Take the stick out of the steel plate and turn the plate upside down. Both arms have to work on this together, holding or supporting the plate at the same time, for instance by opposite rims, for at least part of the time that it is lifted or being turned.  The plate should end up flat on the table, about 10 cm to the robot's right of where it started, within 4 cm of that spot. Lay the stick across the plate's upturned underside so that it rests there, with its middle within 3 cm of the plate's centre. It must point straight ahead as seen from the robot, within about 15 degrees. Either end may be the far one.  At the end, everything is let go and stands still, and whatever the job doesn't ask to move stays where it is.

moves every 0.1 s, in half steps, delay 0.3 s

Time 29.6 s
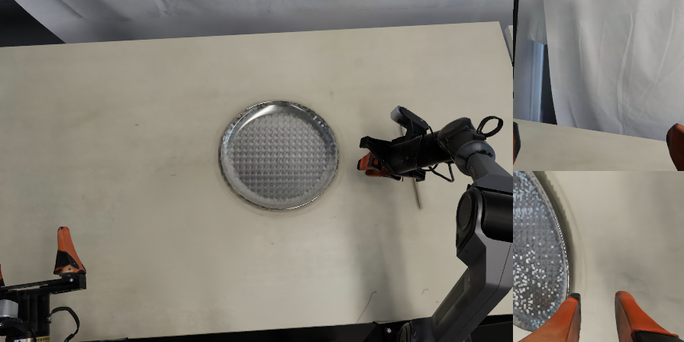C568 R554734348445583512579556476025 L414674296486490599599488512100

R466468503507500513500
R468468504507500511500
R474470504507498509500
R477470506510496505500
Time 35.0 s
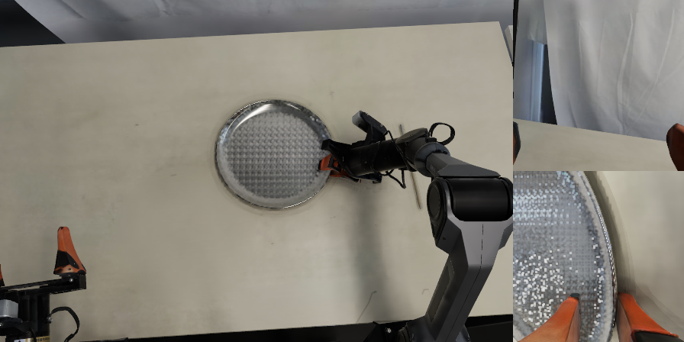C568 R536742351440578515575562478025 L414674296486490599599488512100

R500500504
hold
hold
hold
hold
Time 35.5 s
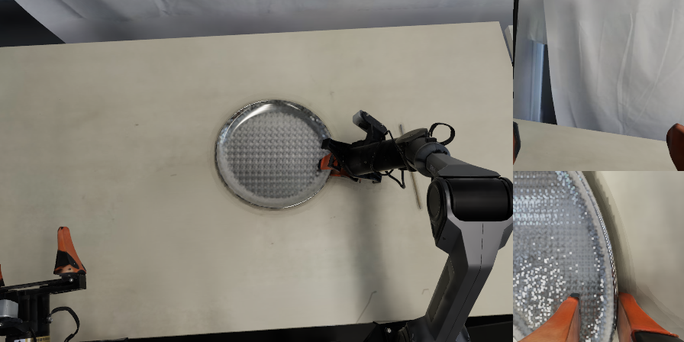C568 R536742351440578516575562478025 L414674296486490599599488512100

R504504498
R506506498
R510508497500498500487
R512510497500500500487
R512508497500500500480
R508504499500500500486
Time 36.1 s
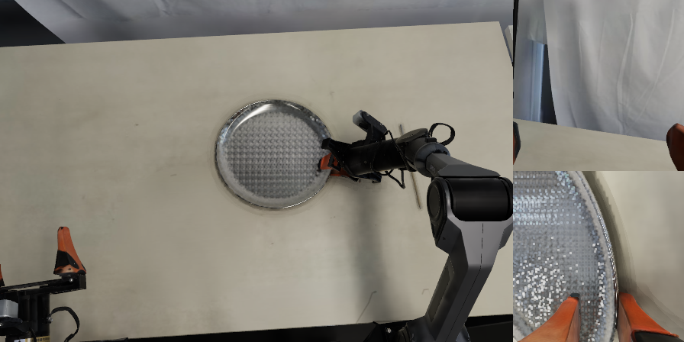C568 R536743351439578515575562478020 L414674296486490599599488512100

R506504500500500500492
R506504498498500500492
R506504498498500500492
R502484500
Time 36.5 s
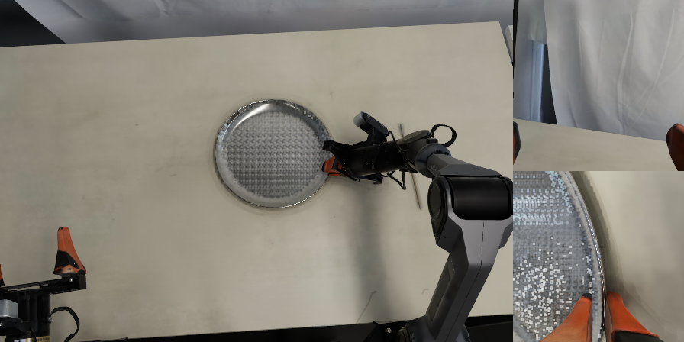C568 R536743351439578516575562478009 L414674296486490599599488512100

R500462502
R494434504
R488412505
R486426505
R484422505508494497493
R484414503513488491494
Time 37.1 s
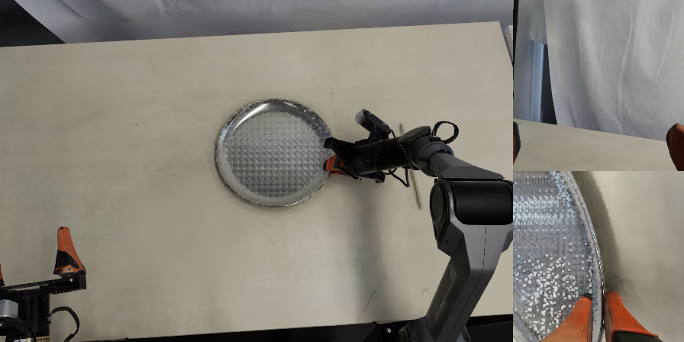C568 R537737351440579515575561477008 L414674296486490599599488512100

R486422503513488491494
R488424501519482485494
R484420499525476482494
R484412501532474476494 L506496504498502504500
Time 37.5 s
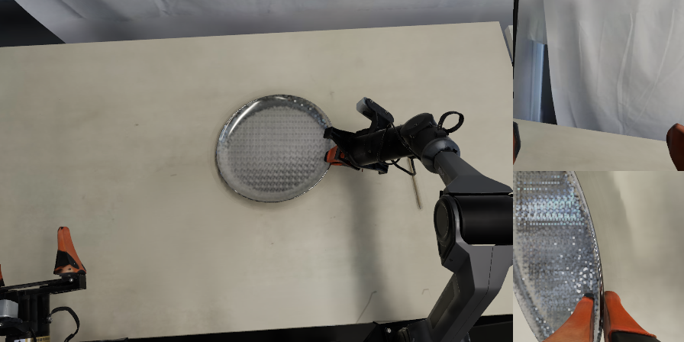C568 R536727352444582516579558481006 L414674296486490599599488512100

R486406503534472474494 L510492507498504506500
R488406505536474473494 L521484516493510514500
R487406507538476473494 L532474522493516518500
R487408507538478475494 L544468531490522523493
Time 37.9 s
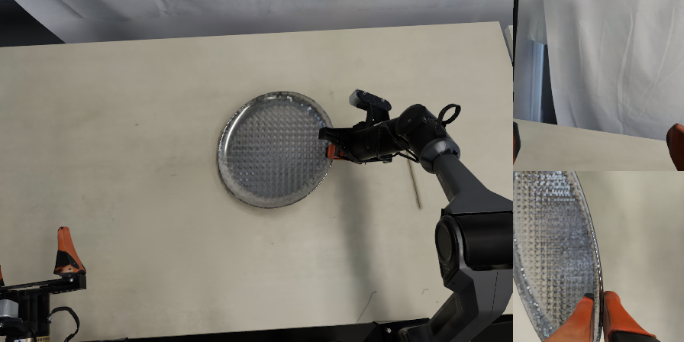C568 R534718350454586519588547502006 L414674296487492599599491512100

R487408507538478475494 L549466536490524527493
R487408509540478475494 L553466540492524527492
R485408509540478475494 L555468542492524527495
R485410511542478475494 L557470542492526525494
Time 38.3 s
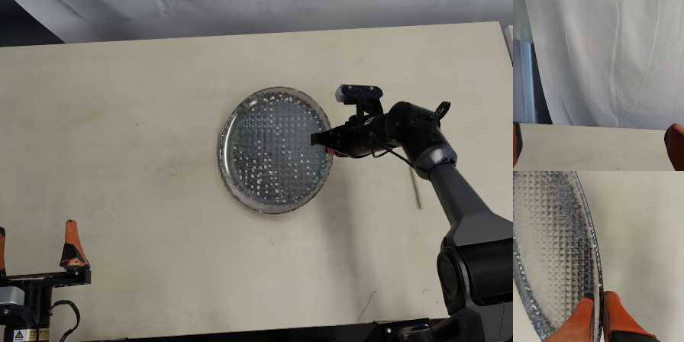C568 R533708349464590526593531522006 L420670301497497600600503503093

R485410511542478475494 L559472544492528527500
R483412513544478475494 L561476545494528528494
R483412515544478477494 L563478547496530530500
R481412515544478477494 L565480547496530528494
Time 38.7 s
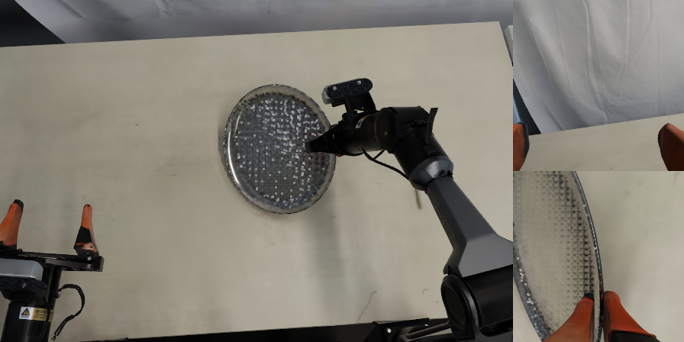C568 R532700348475590535592510539006 L429666308509503600598516491085

R481414515546476477494 L565482549496528528500
R481414517546476477494 L566486551496528526494
R483416517546476477494 L570490551498528526500
R483422515544476477494 L574494552500528526494
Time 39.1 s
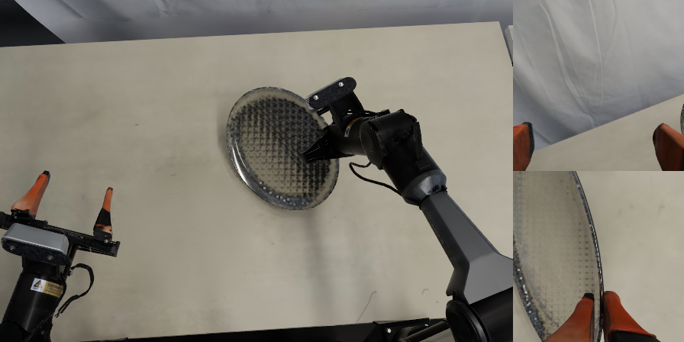C568 R530694347482588545585491551006 L437663315521507597593530478079

R483424513544476477494 L576496552500528524495
R483428513544476477494 L578500552500528522493
R485432511542476477494 L581502550500528522500
R487442511533484486494 L558500532503520514500
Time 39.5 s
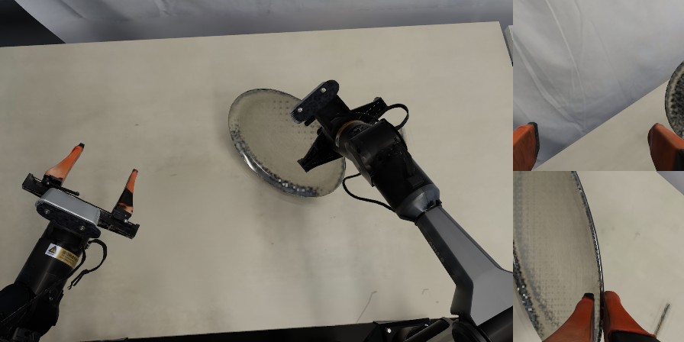C568 R529687348489582557574468560006 L448663324533514593582544464071

R487442509533484488494 L560504531503520512500
R485442509533482484494 L567508537503522514500
R485444509531484490494 L558502530503518510500
R483442507531482488494 L562508531503520512492
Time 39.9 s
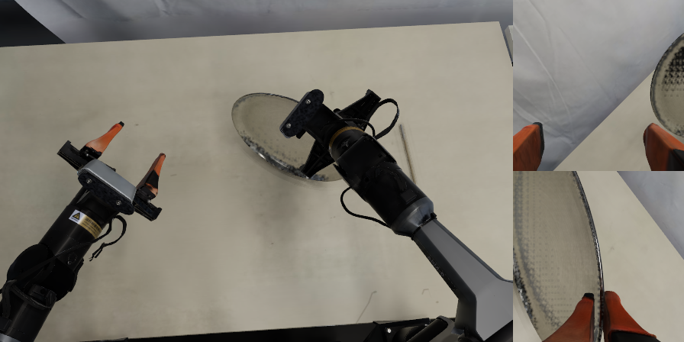C568 R529684349495574567559448562006 L459665332543519588571553454067

R481442507533480486494 L570512533505522512492
R486446505529482488494 L562510527505520510500
R484446505531482486494 L566514527505520510500
R482446503531480486494 L566514525505520510500
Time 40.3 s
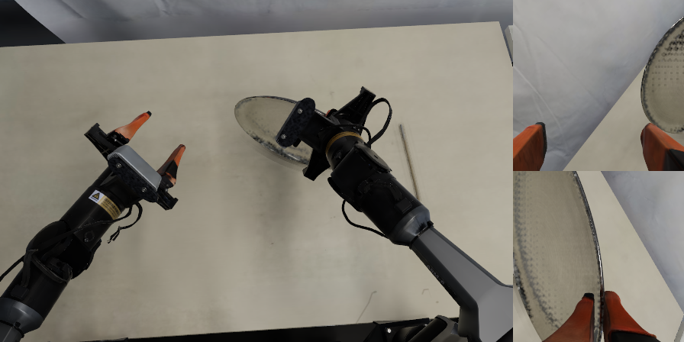C568 R528681349498567574546435561006 L468669337550523583560560447059

R482446503529482488494 L562514525505520508500
R482446503527482490494 L555512520506518506493
R482448503525482494494 L549510516504514504493
R482452501524484496494 L543508511504512504500
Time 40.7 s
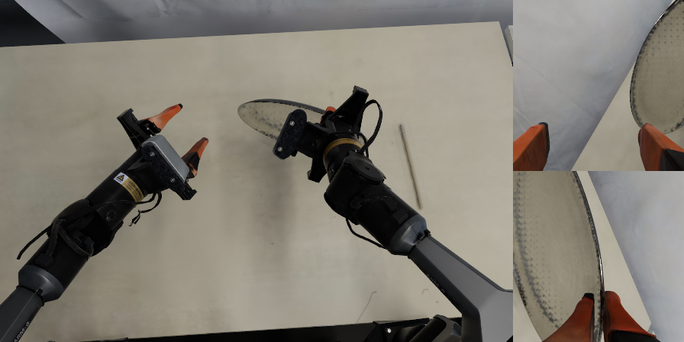C568 R527680349498561579534426558006 L476672341555526579551565443059

R484454499522486496494 L537506509504510502500
R484454499520488497494 L531504508504510502500
R484456499516490501494 L526500504502508500500
R486456499516490503494 L524498504502508498500
